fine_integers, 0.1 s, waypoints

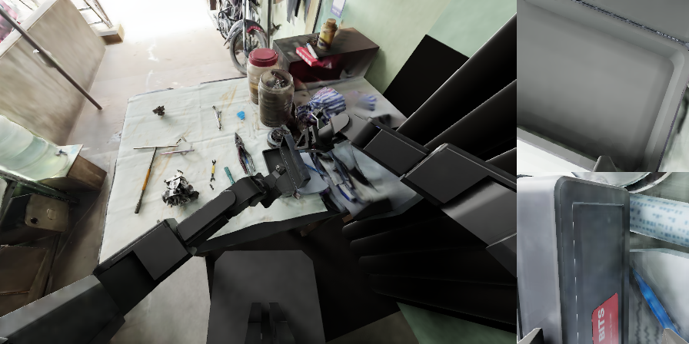R 592 -139 98, 12 57 -81, 21 -81 -54, 56. L 461 -32 32, 38 -51 -77, -80 -60 0, 0. Base. Camera 220 25 578, 50 0 -87, -1 -100 -1
59177,-13880,9832,-25222,-2184,-2386,5639,46105,-3150,3167,24143,-12125,8631,0,0,0,0

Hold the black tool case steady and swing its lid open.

59426,-14176,9879,-25314,-2142,-2418,5677,46466,-2522,2564,24377,-12293,8361,0,0,0,-1
